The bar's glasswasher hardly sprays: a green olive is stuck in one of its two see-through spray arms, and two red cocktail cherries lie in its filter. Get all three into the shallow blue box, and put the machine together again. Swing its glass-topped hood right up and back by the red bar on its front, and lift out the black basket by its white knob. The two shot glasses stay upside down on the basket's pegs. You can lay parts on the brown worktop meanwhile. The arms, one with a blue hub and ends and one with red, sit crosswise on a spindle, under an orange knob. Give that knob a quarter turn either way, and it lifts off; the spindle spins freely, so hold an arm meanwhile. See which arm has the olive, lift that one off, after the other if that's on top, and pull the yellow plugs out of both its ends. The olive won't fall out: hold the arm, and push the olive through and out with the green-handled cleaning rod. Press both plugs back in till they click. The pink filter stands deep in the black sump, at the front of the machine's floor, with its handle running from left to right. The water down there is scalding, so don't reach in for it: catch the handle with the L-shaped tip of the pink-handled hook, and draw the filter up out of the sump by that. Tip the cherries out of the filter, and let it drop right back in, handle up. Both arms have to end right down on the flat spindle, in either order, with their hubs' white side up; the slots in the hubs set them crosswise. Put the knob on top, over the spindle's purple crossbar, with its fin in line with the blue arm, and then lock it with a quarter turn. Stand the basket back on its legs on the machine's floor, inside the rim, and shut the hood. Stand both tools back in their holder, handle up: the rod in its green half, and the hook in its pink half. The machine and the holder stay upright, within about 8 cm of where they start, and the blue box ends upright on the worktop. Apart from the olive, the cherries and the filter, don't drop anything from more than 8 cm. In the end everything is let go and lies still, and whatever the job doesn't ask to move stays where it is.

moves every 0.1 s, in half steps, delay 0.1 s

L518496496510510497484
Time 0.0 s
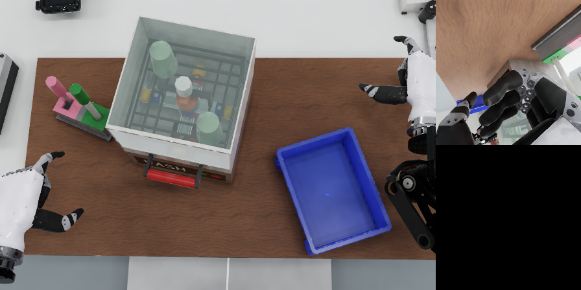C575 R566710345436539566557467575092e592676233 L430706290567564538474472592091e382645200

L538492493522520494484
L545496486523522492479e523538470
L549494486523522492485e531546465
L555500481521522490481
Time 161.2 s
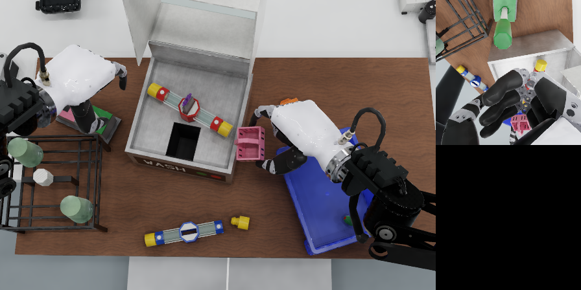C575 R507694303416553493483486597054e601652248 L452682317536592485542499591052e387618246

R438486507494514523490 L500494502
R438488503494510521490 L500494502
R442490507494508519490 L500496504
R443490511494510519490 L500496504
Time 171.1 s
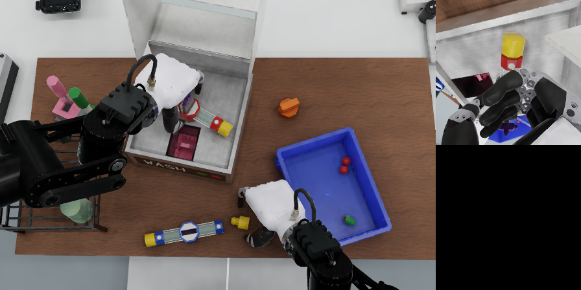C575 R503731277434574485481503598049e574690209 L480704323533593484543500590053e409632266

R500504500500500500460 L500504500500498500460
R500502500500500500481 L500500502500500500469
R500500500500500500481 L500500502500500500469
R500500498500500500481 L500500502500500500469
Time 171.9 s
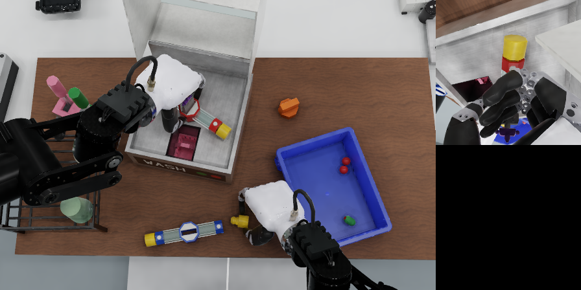C575 R503731277434574485481503598023e574690209 L480705323531593481552500585035e409632266

L500498502500530500490
L500498502500532500490
L500500504500532500490
L500500504500530500490
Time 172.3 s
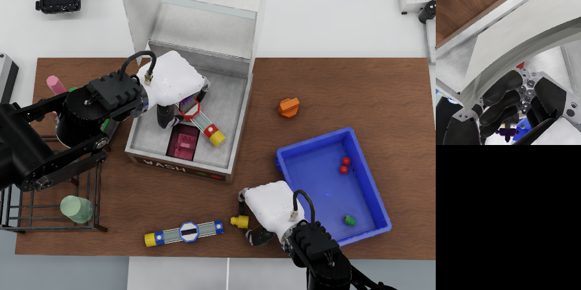C575 R503731277434574485481503598023e574690209 L480705323526593474571500571035e409630266

L500498504502530500490
L500500504502530500490
L500500504500526500490
L500500504500522502490
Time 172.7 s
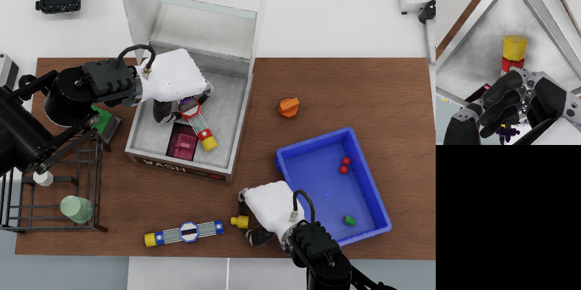C575 R503731277434574485481503598023e574690209 L480705322520593469585500553035e412630268

L500500504502512502527
L500500504502504500527
L500500504500500500518
L500500500500500500505
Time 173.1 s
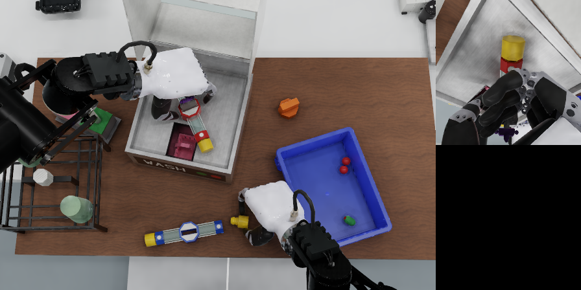C575 R503731276434574485481503598023e574690209 L480705323517593468589500546051e415630269

hold
hold
L496500502
L496470502
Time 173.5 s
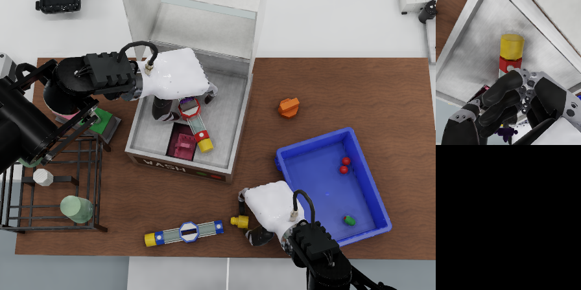C575 R503731276434574485481503598023e574690209 L481705323517593468589500546052e414630269

L496440502
L499444508
L496446500
L495438490
